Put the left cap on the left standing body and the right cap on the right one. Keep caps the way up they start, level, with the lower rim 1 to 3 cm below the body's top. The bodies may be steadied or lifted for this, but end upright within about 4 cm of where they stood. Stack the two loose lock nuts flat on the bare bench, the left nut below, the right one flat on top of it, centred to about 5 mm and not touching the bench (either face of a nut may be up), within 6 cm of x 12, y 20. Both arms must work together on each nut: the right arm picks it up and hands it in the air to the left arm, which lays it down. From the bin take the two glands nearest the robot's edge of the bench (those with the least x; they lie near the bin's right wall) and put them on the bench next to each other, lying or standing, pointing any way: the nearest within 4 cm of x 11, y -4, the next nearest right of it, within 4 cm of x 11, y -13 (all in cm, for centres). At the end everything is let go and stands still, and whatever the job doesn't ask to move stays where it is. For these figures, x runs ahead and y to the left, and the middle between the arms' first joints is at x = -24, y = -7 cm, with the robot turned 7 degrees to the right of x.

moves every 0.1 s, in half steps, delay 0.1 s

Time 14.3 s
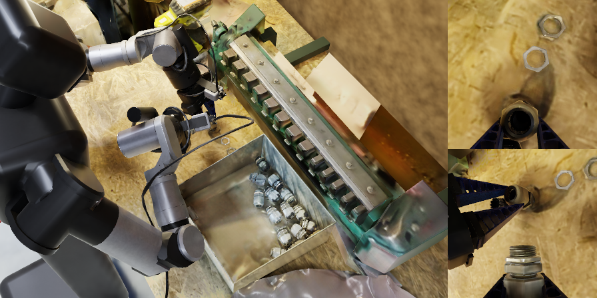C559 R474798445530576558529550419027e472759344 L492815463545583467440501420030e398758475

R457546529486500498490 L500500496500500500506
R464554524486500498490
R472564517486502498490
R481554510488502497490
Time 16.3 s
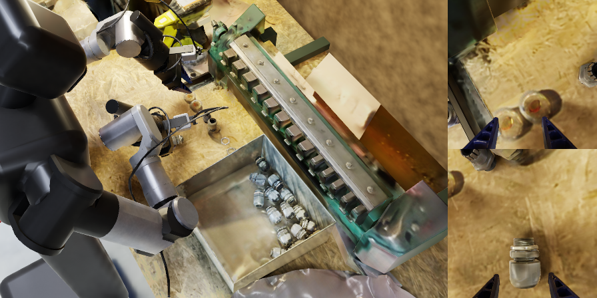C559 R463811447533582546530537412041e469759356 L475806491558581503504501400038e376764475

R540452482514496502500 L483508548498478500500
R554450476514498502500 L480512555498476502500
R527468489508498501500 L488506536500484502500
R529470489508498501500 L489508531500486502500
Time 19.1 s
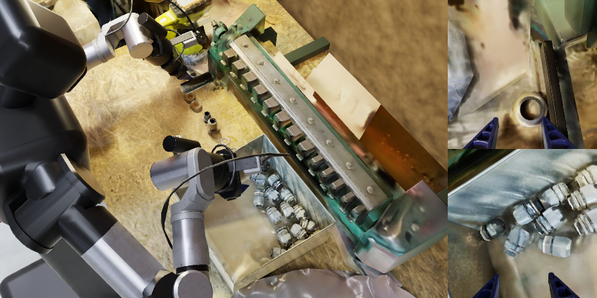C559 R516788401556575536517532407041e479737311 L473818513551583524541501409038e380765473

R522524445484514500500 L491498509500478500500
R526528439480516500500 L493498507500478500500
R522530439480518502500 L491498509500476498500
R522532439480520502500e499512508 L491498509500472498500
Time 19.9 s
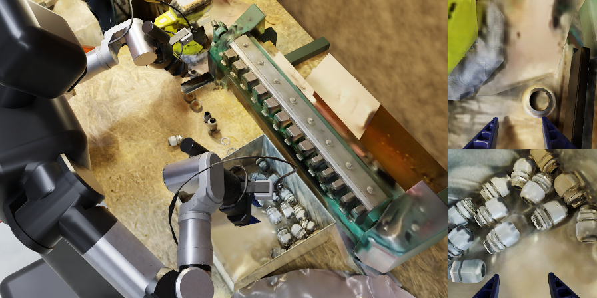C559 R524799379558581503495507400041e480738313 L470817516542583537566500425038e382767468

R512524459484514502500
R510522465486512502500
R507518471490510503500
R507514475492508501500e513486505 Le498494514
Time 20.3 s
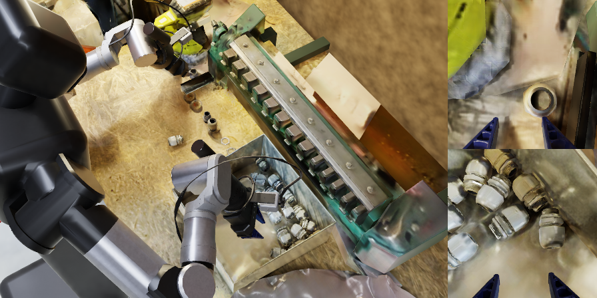C559 R526804370557582489486496401041e480739315 L470817516541583539568500427038e382767469

R504512481492506501500e515482504 Le496492517
R506508483494504501500
R504506485496504500500
R503506488496504500500
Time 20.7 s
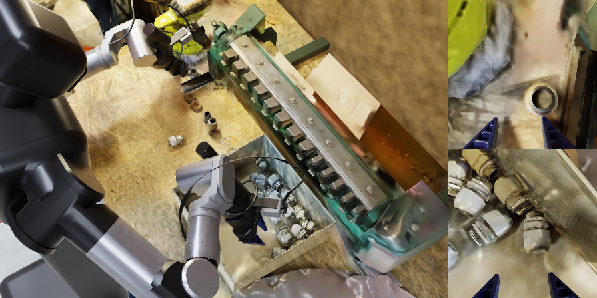C559 R527806366555581483482492402041e482737316 L469817516541583539569500427038e382766470

R501506490
R503506492496502500500e510486503
R503506490496504500500e513482505
R505504491
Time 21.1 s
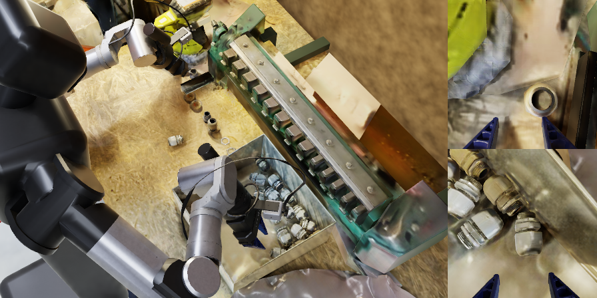C559 R528807364555581480480489403041e483737316 L470817517541583539569500427038e382766470

R502502496
hold
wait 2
R504508496498502500500 L507500491498500502500
R509516493498504500500 L514500484498498502500
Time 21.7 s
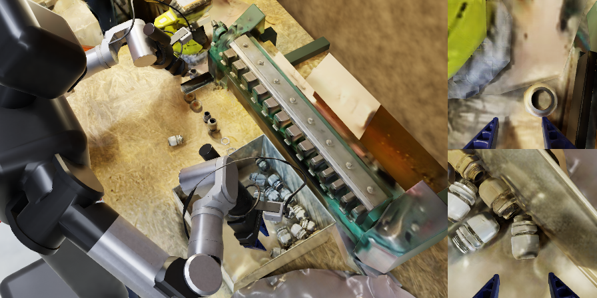C559 R528808363554581478479488403041e484736317 L470817516541583539569500427038e382766470

R517528494500506500500 L521506492496496502500
R523536491500508500500 L522512502496496504500
R519534490 L519510510
R515528490e502498504 L515510512498496502500
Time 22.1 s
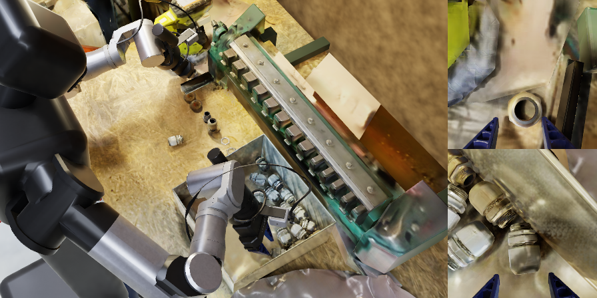C559 R532813362553581476475488404041e483737318 L474818516538584538570500429038e387765471

R515524490e502496502 L507508507498498502493
R517522490 L502502502498498500493e500492514
R515520492 L498506500500500500495e493494513
R510520495 L496510502
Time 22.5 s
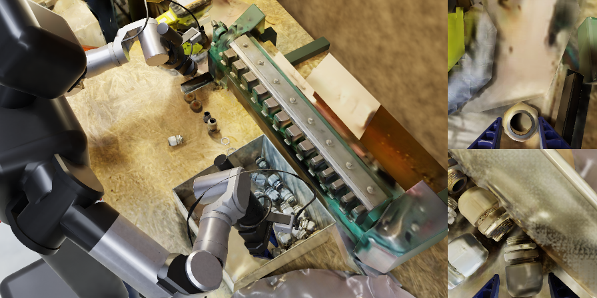C559 R535818360553581476474488404041e483738319 L476819517538585538571500430032e390763472

R506512495 L496510498
R500504498 L496508500
R498502500500500500468 L498504500498500502486
R498502500500500500468 L498504498498500502486
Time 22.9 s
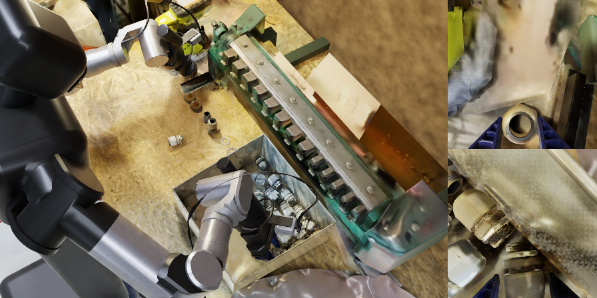C559 R536820360553581475474488404035e483738319 L476820517538585538571500429031e389763473

R498502500500500500480 L498502500500500500487
R498502500500500502481 L496502500500498500488
R498502500500500502481 L498502500500498500488
R498502500500500500481
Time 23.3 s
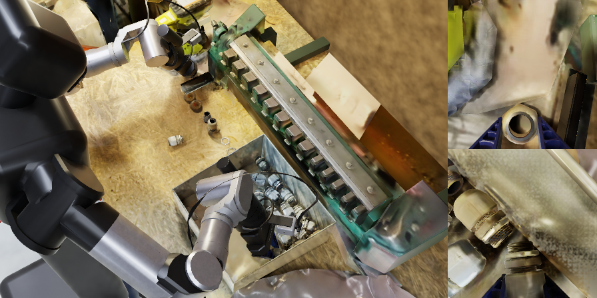C559 R536820360553581476474488404029e483738319 L475820517537585538571500430030e389763473

hold
hold
R492490503 L498488498
R485478506 L498476498
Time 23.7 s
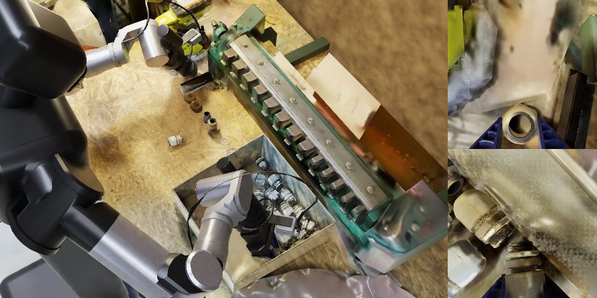C559 R536820360553581475474488404029e483738319 L475820517537585538571500430030e389763472

R476450521506494499490 L490448481
R467426534510488497490 L478430466502502500490
R473428543516480496490 L488444447502518498490
R481440548522474498490 L499466438500530498490
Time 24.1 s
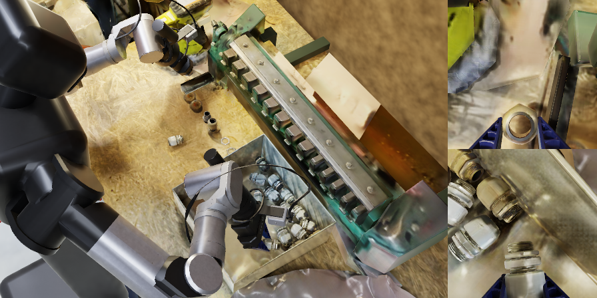C559 R529810365554582483480492402029e484734316 L472810511537585537570501428030e387764473

R493460531516482496490 L499486456500520500490
R492462533516482496490 L506492463502522498490
R485456546520476496490 L511496453502530500490
R492462535514482496490 L508496465500522500490
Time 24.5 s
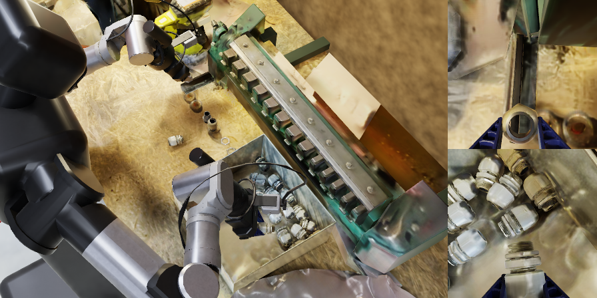C559 R526802373556583502496506400029e483728309 L473807501544585529555500417030e383765473

R486470540512482497490 L511496473500520500490
R484466554513478495490 L513496468502526500490
R482464556513478495490 L514496464502526498490
R482468556513482495490 L513496470500524498490
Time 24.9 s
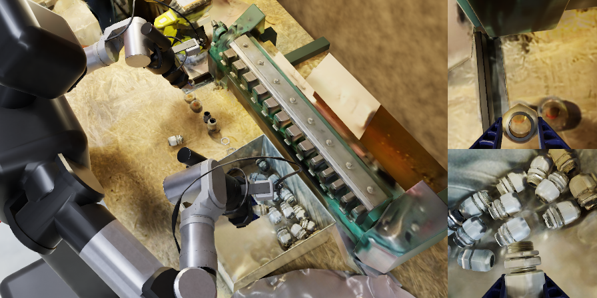C559 R522796382556581518510515402029e482725307 L475807494548585521540500409030e382764473

R481468562511482493490 L513498472500524500490
R477468569511480493490e502524516 L515498472502524500490
R487478546508486495490e499518510 L512496481502516500490
R489480543510488497490 L512498483502518500490
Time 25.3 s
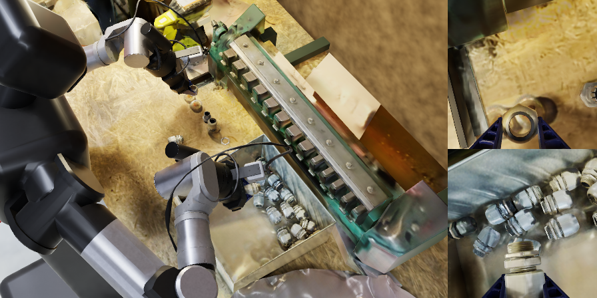C559 R517791394555577531523522405029e483727308 L478807488551585513525500403030e382764475

R482474556511484495490 L518498476500524500490
R480470560511484493490 L517498474500524500490
R485478546508488495490 L521496472502528500490
R490482535506490495490 L524498465502534500490
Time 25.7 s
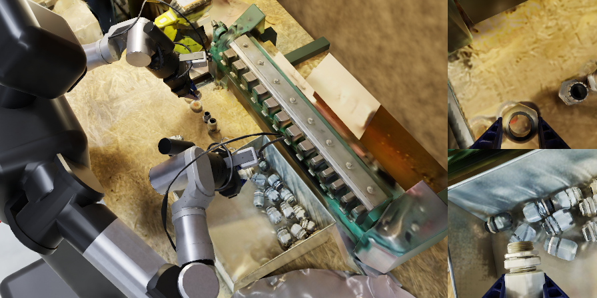C559 R513787404553574542533527410029e483730311 L481807483552585504509500400030e384762476

R496488521504494498490 L528498463500538498490
R501492510 L525498467500534500490
R506494501 L516498482502520500490
R506494501 L514498484502518500490
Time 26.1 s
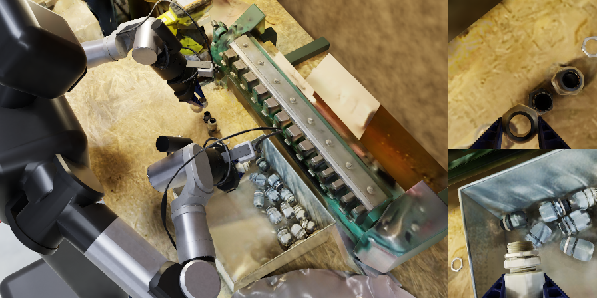C559 R512786408552573545536529411029e484731312 L486807476552585492485500401030e388760478

R506494501 L512502483500520500490
R506494501 L512502485500516500490
R506494501 L509502489502512500490
R504496500 L509500489502512498490
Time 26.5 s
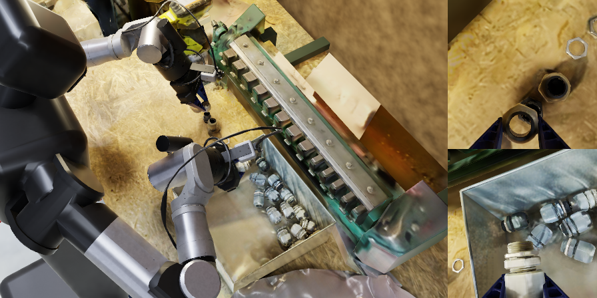C559 R512785408552572545536529411029e484730312 L488807473550585486473500404030e391758479

L505500491500508498490
L503502494500506500490
L505502491500508500490
L507502489500510500490
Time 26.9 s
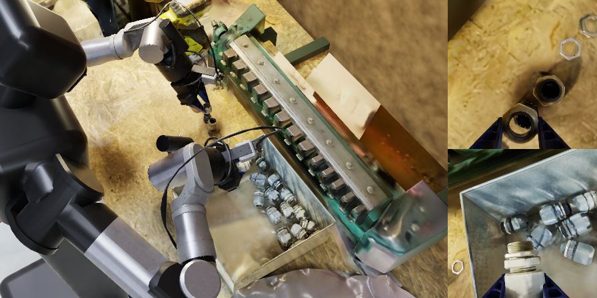C559 R512785408553572545536529411028e484730312 L488808471550585483468500405030e392758479

L507504489500510500490
L505500493
L502498498
hold
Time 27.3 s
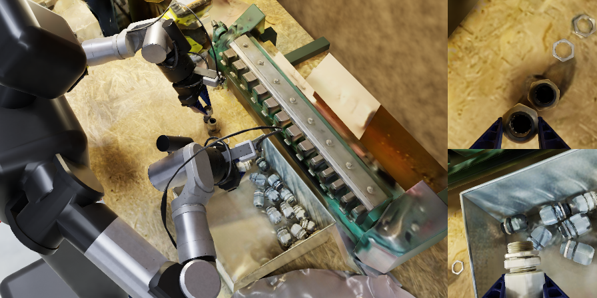C559 R513785408553572545536529411028e484730312 L489809470549585480463500407030e393757479

hold
R491500509502496500490 L498500500
R482500518502494502490 L494502501
R462504538505488506490 L494508501
R451502552507482505490 L496508500
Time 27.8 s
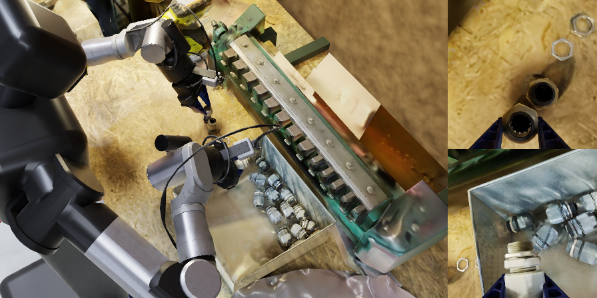C559 R510785410551572547539530413028e484731313 L489809470549585480463500407030e393757479

R455502545505484506490 L498508500
R457502545505484506490 L498510502
R451502552507482505490 L498510500
R448504556507482505490e495532529 L498512500
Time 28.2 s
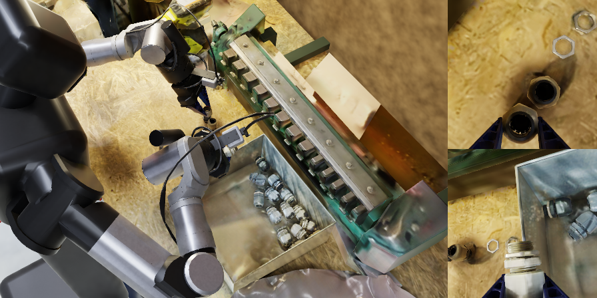C559 R501785420543571556548534419028e485734318 L489810470549585480463500407030e392758479

R467504534504490504490e494526519 L500508498
R467510530500492504490 L500510500
R456516539498488504490 L500512500
R445518548500486504490 L498514500
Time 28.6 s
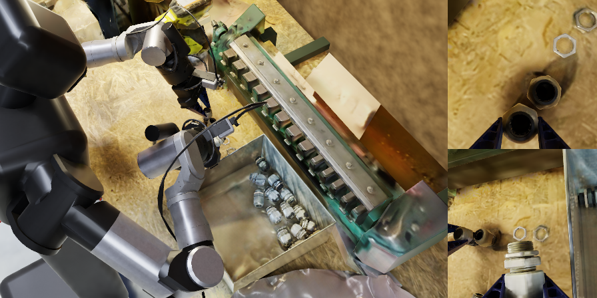C559 R493786429536571561554537425028e484739324 L489812470549585480463500407030e392758479

R451534533492494499490 L498514498
R452552521483500496490 L500514498
R452556519481502496490e474552571 L500512500
R459562509479508492490e468550572 L498508500
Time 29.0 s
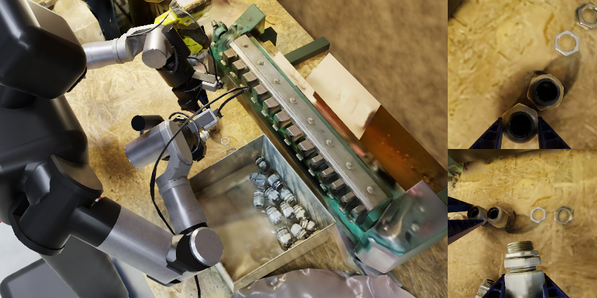C559 R484793435535574557557531424028e482746336 L489814470549585480463500407030e392759478

R460568500477512492490 L498504500
R468558497479508494490
R478558498479508492490 L500500500502500500514
R484568498477510490490 L500500500502500500508
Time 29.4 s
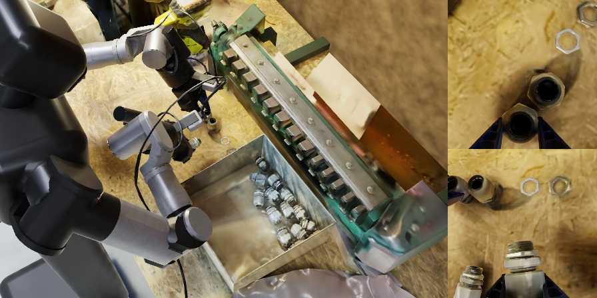C559 R478805435543579543553516417028e476754349 L488815470549585481463500407031e392759478

R482556500481508494490
R494544497485506494490
R500542498487506495490
R498538498492504499490 L500488498
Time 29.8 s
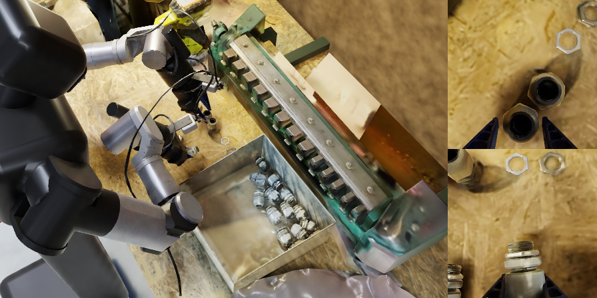C559 R476815435549582530549502413028e471757358 L488815470549585481463500407038e392759478

R498528500 L500476498
R496516500 L499452506
R494508499 L495432511500496498500
R496504500500500500515e509492505 L486440522501482494500
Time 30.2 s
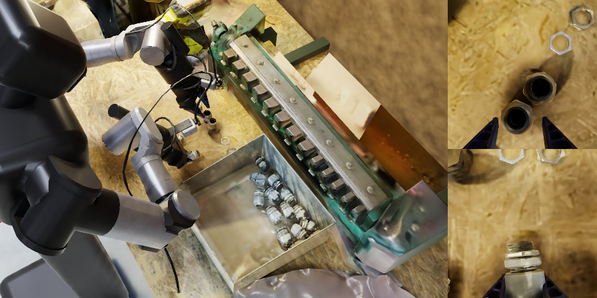C559 R476820435550582527548500412028e470758360 L487809470548585481464500407038e391758479

R496504500500500500515e511490507 L475458527501470494500
R500502500500500500512 L461472530499466494500
L463470532501466494500
R494492497 L460472535501464494500
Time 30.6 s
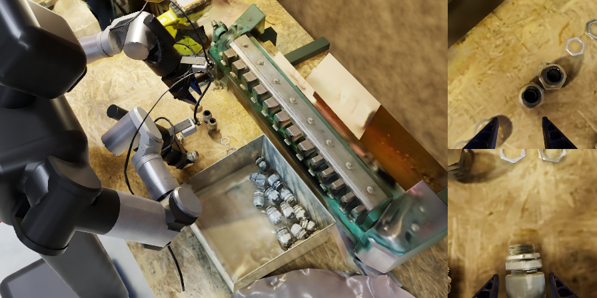C559 R476820435550582528548500412042e471757360 L482800475555583492484501401038e384760480

R487482493 L461470532501464494500
R488460497500498500495 L459472533501466494500
R492444503500498502495e526472517 L461470532501466494500
R524456521498496504500e534462520 L465474530500470496500
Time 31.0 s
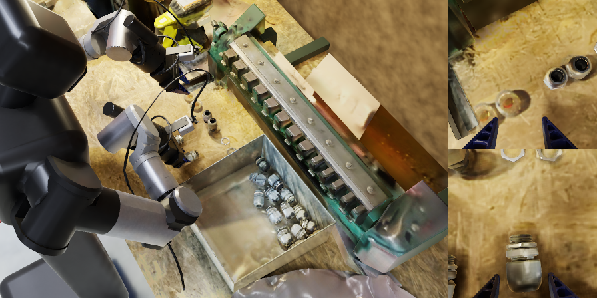C559 R473815434550583527548500412039e472756361 L474795482558581507511501401038e377762478

R552476537498494502500 L472476523500474496500
R560486536498498502500 L474480521502476496500
R558488536498498504500 L481486514502484496500
R560488538498496504500 L487490511500488496500
